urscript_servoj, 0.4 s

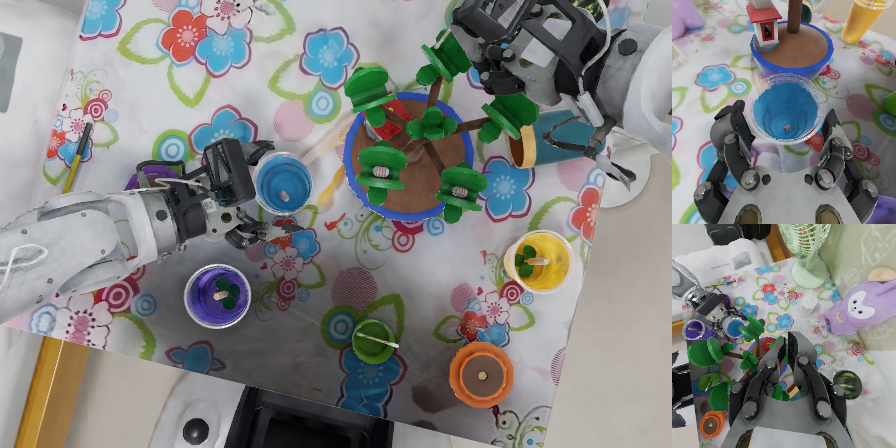R joints -7 -51 10 -88 -14 -23 36, 512 0 291, 27 77 -58, 95 -31 2, 2. L joints 59 -36 -14 -87 50 -10 22, 360 137 49, 50 -78 -38, -83 -55 3, 95. Camera 281 65 849, 6 0 -100, 24 -97 2
servoj([-0.1260, -0.8854, 0.1744, -1.5432, -0.2521, -0.4026, 0.6299]) # right
rq_move(250) # right
servoj([1.0339, -0.6291, -0.2524, -1.5175, 0.8754, -0.1808, 0.3787]) # left
rq_move(54) # left

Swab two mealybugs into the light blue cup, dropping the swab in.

servoj([-0.0534, -0.8324, 0.2278, -1.5944, -0.0751, -0.4044, 0.7518]) # right
rq_move(255) # right
servoj([1.0423, -0.4327, -0.2801, -1.7495, 0.8192, -0.1660, 0.3394]) # left
